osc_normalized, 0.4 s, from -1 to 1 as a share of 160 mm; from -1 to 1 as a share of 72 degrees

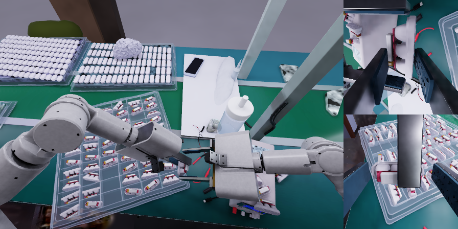R 390 30 173, 12 86 -50, 99 -13 0, 69. L 398 39 171, -9 -70 -71, 7 71 -71, 27. Camera 254 66 635, 56 1 -83, 1 -100 -1

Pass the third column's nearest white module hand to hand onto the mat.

[-0.008, 0.042, -0.041, -0.008, -0.012, 0.014, -0.55, 0.000, 0.000, 0.000, 0.000, 0.000, 0.000, 0.88]
